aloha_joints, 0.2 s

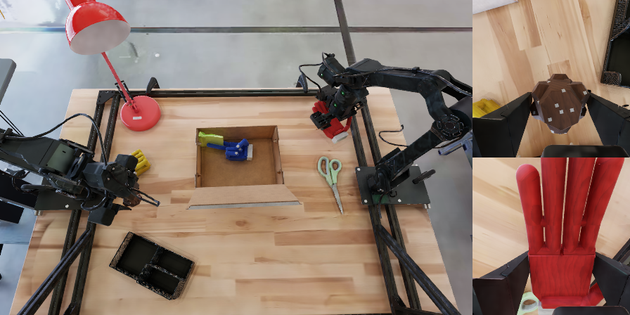R joints -59 90 53 -54 -1 4, 209 -330 53, -3 -1 -100, 45 -89 -1, 60. L joints -16 48 34 -56 -1 -1, -46 290 98, -8 -32 -94, -97 26 0, 56. Camera -253 8 834, 40 -2 -92, -2 -100 1
[-0.282, 0.840, 0.587, -0.978, -0.012, -0.014, 0.70, -1.028, 1.577, 0.923, -0.934, -0.011, 0.075, 0.75]

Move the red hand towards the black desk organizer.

[-0.279, 0.842, 0.607, -0.997, -0.013, -0.012, 0.64, -1.028, 1.568, 0.931, -0.945, -0.010, 0.075, 0.25]
